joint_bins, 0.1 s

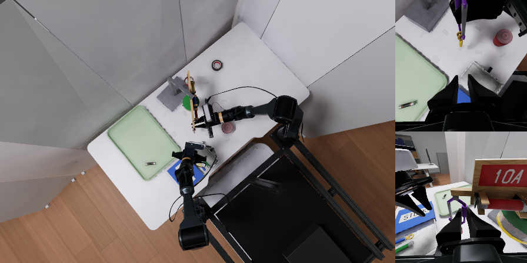R joints 33 110 -46 -36 -49 15, 332 36 160, 44 86 -26, 89 -46 0, 10. L joints -28 82 -37 -25 24 41, 251 124 128, 31 -38 -87, -76 -65 2, 20. Camera 179 144 1284, 10 -9 -99, -65 -76 0

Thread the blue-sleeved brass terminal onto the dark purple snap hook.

128 128 128 128 128 128 0 119 129 130 148 131 89 51
